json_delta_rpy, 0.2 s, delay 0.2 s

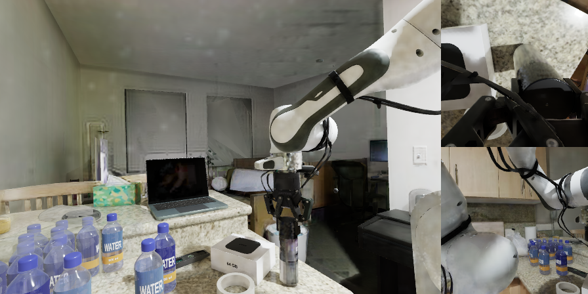R 334 -166 151, -1 1 -100, -100 -6 1, 51. Camera 34 399 386, 71 -71 1, -71 -71 -3

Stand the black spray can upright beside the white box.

{"arm": {"position": {"x": 0.4, "y": 0.7, "z": 0.3}, "grip": 0.45}}
